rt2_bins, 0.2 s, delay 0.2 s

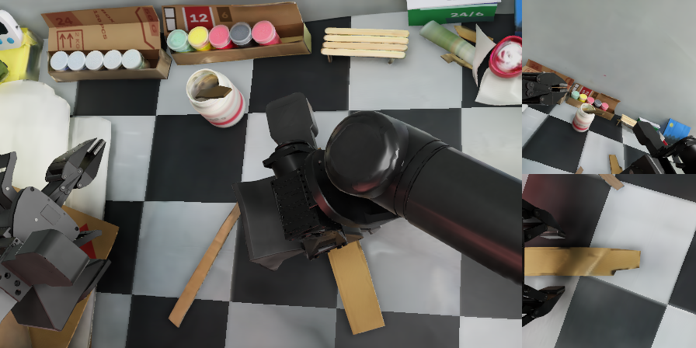R 301 -58 9, 0 0 -100, 24 -97 0, 68. L 372 184 211, 85 -34 -40, -51 -36 -78, 0. Camera 131 -213 852, 28 28 -92, -1 -96 -29

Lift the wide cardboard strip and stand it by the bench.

0 128 128 126 128 128 128 92 128 128 128 128 128 128 255
